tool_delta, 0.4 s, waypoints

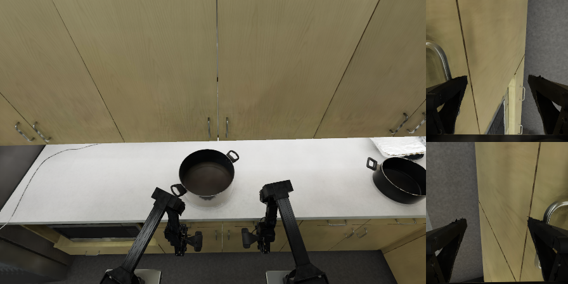R 230 1213 381, 0 95 30, -3 -30 95, 74. L -200 1215 380, 0 93 36, -3 35 -93, 73. Camera 1077, -2 74 67, 100 3 0

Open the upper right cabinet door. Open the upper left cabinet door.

R510490434497500502501 L500503424502500497501
